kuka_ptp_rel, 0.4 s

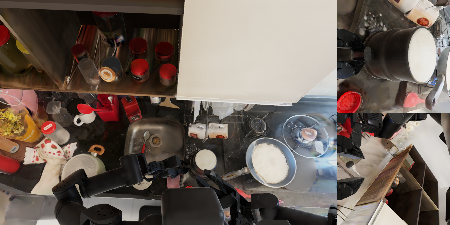R joints -67 -88 129 -140 30 -19 -57, 219 -82 318, 54 77 35, 37 -59 72, 40. L joints -30 51 -64 -131 37 44 -9, 299 -34 52, 19 -71 -67, -97 -24 -1, 20. Camera 74 54 1197, 43 1 -90, 5 -100 1

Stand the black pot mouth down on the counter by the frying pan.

R: GRIP(40.0)
L: PTP_REL {A1 0.06, A2 -0.22, A3 -0.26, A4 0.50, A5 -0.40, A6 -0.30, A7 -0.08}
L: GRIP(0.0)
